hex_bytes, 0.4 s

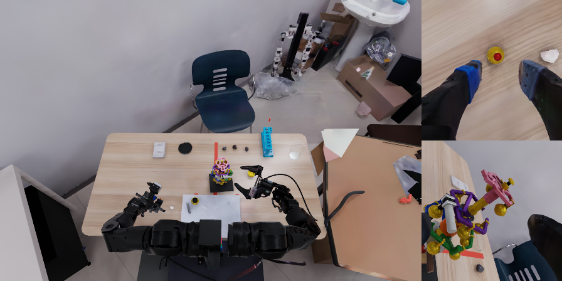R 106 1018 445, -91 -2 41, 28 -76 58, 79. L -280 1191 395, 26 87 43, 87 -1 -50, 33. Camera 1249, -1 85 53, 100 2 0

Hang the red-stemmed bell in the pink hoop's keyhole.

8008008008008008001EE7F9804883800800800A66
